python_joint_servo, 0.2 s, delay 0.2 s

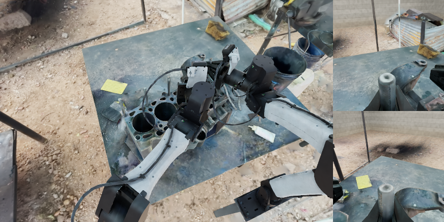R joints -4 84 55 25 -35 -3, 453 -247 298, 86 51 -6, 51 -86 1, 8. L joints -57 131 116 10 -38 -2, 443 -177 297, 95 -32 -6, -32 -95 -1, 9. Camera 47 69 773, 50 -20 -84, -37 -93 0
right.servo_j([-0.076, 1.460, 0.961, 0.435, -0.609, -0.044])
right.gripper.move(0.008)
left.servo_j([-0.995, 2.279, 2.032, 0.177, -0.669, -0.034])
left.gripper.move(0.009)

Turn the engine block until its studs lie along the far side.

right.servo_j([-0.115, 1.361, 0.929, 0.436, -0.607, -0.035])
right.gripper.move(0.000)
left.servo_j([-1.034, 2.233, 2.013, 0.197, -0.663, -0.030])
left.gripper.move(0.000)
